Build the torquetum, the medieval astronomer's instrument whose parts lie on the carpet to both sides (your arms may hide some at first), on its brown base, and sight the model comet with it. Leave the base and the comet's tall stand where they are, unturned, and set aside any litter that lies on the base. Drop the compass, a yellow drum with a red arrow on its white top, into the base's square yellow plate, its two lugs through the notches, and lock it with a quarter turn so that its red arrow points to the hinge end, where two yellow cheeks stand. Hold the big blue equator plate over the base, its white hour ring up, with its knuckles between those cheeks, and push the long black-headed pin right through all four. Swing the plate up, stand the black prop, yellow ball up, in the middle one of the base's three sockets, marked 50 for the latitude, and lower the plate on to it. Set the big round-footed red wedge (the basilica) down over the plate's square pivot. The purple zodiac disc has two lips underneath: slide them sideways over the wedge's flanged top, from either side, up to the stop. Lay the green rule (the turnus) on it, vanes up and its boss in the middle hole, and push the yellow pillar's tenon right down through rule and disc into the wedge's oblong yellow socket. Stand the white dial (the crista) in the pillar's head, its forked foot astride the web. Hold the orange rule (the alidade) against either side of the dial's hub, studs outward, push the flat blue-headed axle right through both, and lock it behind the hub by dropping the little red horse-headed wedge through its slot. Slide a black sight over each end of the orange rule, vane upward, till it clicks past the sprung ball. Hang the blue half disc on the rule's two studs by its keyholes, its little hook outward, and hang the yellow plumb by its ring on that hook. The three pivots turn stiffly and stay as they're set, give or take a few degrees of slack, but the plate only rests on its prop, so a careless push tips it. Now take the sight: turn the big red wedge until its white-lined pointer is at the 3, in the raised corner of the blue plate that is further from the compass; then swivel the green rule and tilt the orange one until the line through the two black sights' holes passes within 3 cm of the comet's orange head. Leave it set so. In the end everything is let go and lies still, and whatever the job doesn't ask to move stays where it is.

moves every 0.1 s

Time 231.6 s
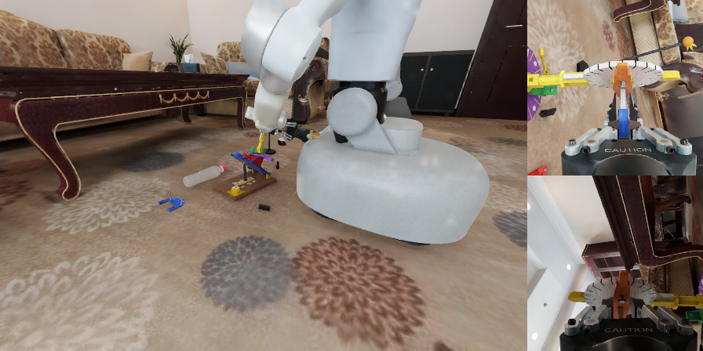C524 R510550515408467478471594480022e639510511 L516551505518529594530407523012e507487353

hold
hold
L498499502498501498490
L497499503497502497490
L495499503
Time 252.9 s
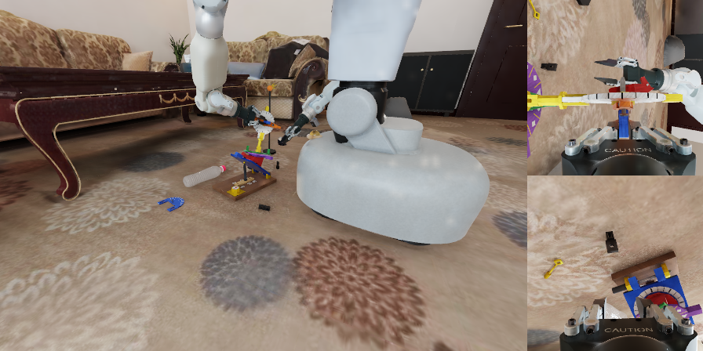C524 R525582545433562459538482409041e641474560 L505547508573538556525408529012e469449411

R506551496516501498500
R499543494512500498500
R497524498507500499500
R499507499
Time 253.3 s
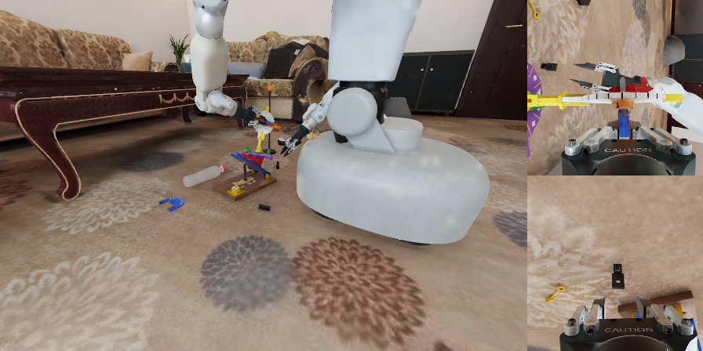C524 R526600543435570472538498407041e638481556 L505547508573538556525408529012e469449411

R500500503
hold
hold
R495510499
R491519497
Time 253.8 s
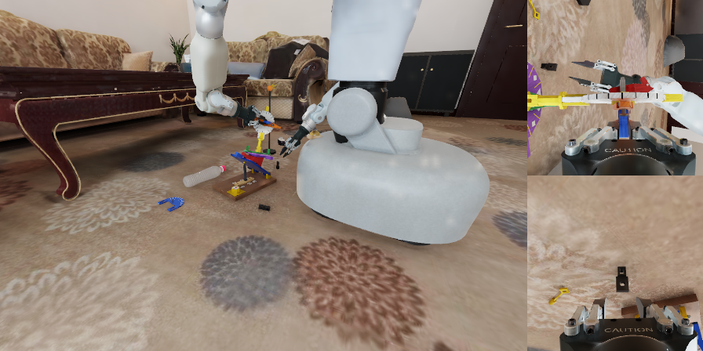C524 R526601544435571473537499407041e637482556 L505547508573538556525408529012e469449411

R492515494
R494512496
R493512498500501501500
R493512495
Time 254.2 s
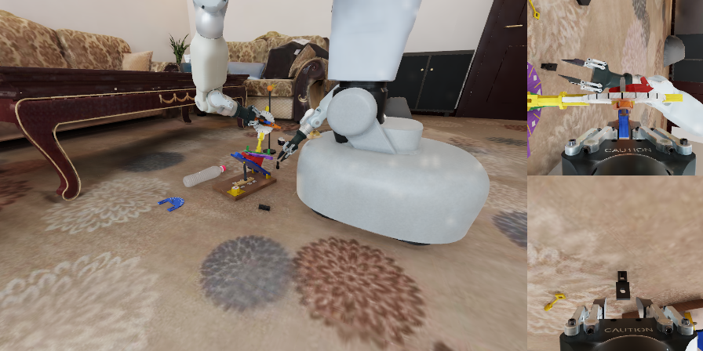C524 R522607542434570473537499407041e633487553 L505547508573538556525408529012e469449411

R496511496e488504501
R495508498e489501503
R495506497
R495505496
